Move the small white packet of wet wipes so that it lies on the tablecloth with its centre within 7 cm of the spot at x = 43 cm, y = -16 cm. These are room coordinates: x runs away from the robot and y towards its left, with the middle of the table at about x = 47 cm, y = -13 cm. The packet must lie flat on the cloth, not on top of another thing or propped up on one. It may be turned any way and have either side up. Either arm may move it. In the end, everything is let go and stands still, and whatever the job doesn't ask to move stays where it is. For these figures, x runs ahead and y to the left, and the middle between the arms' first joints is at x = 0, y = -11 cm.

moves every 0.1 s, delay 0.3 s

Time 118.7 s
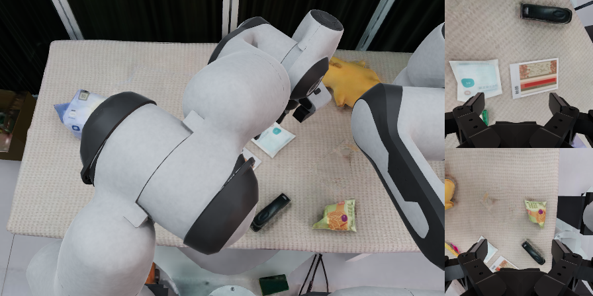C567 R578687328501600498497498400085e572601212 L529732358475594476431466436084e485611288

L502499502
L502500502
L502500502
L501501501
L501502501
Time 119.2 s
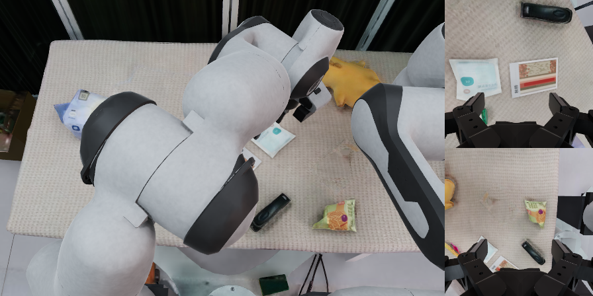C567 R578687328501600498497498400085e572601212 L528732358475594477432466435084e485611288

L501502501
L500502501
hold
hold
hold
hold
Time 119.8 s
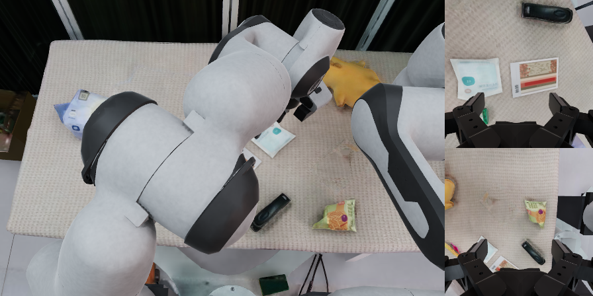C567 R578687328501600498497498400085e572601212 L529732358475594477432466435084e485611288

hold
hold
hold
hold
hold
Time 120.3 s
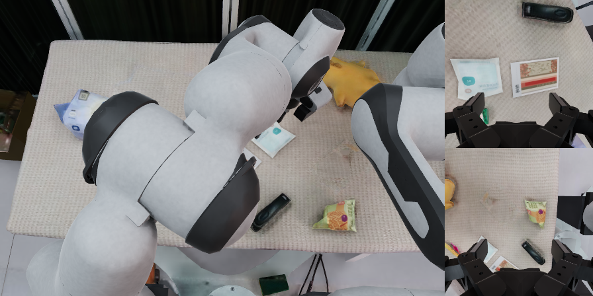C567 R578687328501600498497498400085e572601212 L529732359475594477432466435084e485611288

hold
hold
hold
hold
hold
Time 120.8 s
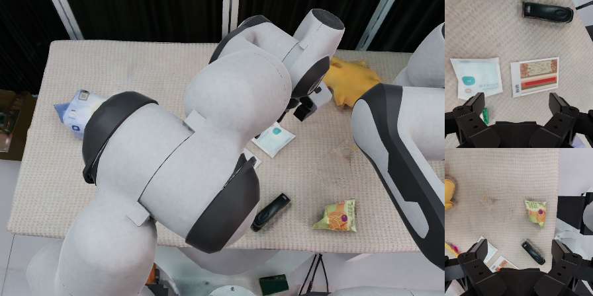C567 R578687328501600498497498400085e572601212 L529732359475594477432466435084e485611288

hold
hold
hold
hold
hold
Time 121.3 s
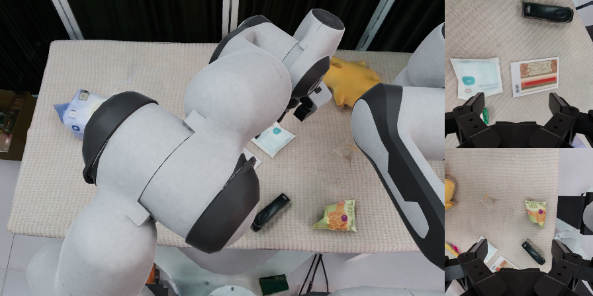C567 R578687328501600498497498400085e572601212 L529732359475594477432466435084e485611288

done
